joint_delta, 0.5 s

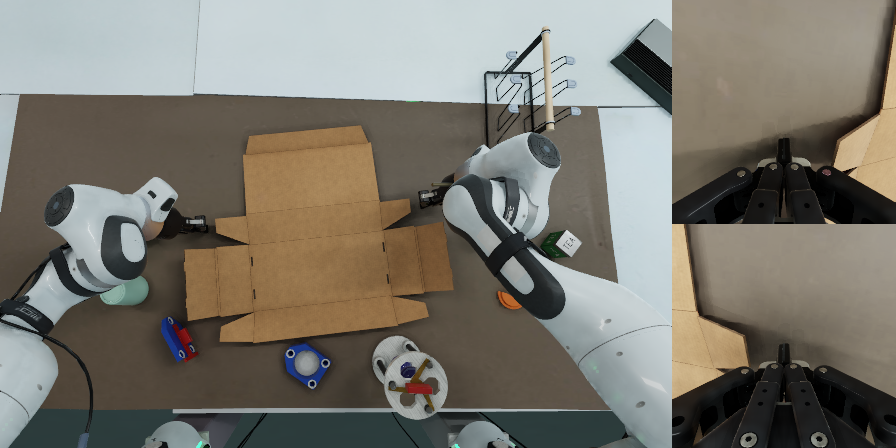R joints 5 28 3 -100 21 125 -10, 637 -234 39, -6 31 -95, 10 -94 -32, 0. L joints -5 15 -2 -123 -28 138 12, 569 328 19, 2 -33 -94, 12 -94 33, 1. Camera 458 11 882, 15 -2 -99, 1 -100 2

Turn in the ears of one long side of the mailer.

R492514508489521530472500 L512499487496486510514499
